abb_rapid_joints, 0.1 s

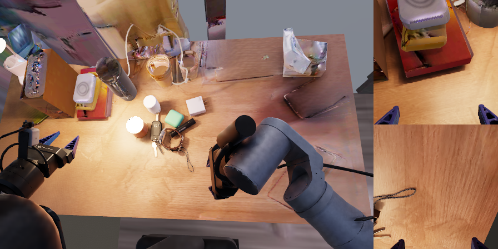R joints -14 -54 20 -132 -66 89 44, 222 -164 138, -3 28 -96, -99 -10 0, 53. L joints 26 26 -1 -132 -156 -42 -89, 334 261 124, 79 -16 -60, -20 -98 0, 64. Camera 150 -198 857, 28 13 -95, 3 -99 -13
T_ROB_R: MoveAbsJ [-13.5,-54.0,19.9,-132.2,-66.3,89.0,44.5], vmax, fine, tool0;
T_ROB_R: g_MoveTo 53.3;
T_ROB_L: MoveAbsJ [26.4,26.2,-1.5,-132.0,-155.9,-41.5,-89.0], vmax, fine, tool0;
T_ROB_L: g_MoveTo 63.6;

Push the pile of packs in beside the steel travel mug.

Stop;
